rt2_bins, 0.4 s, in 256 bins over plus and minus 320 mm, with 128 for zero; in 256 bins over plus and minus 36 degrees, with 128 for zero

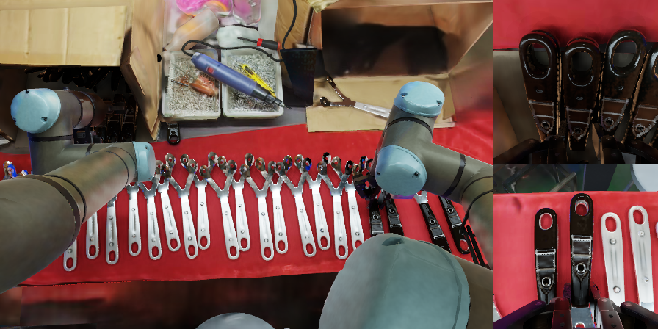R 396 -282 25, -31 -1 -95, -2 100 0, 23. L 624 350 34, 50 -9 -86, -2 99 -12, 31. Camera 147 8 892, 36 1 -93, 2 -100 0

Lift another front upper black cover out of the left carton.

0 128 128 127 128 128 128 244 128 128 128 128 128 128 174
